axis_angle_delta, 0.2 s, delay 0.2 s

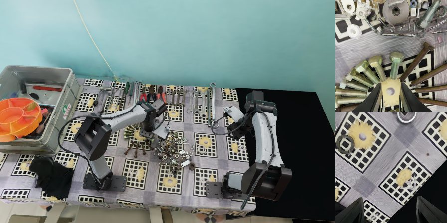R 224 -301 184, 12 11 -99, 63 -78 -1, 57. L 241 94 68, 2 -1 -100, -96 29 -2, 20. Camera -179 -10 977, 53 2 -85, 6 -100 1

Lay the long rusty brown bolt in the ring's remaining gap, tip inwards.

right position: 0.0 0.0 0.0; rotation: -0.24 -0.94 -0.24 0.1; gripper: 5.8
left position: -3.7 -4.9 1.1; rotation: 0.00 0.03 1.00 46.9; gripper: 1.9
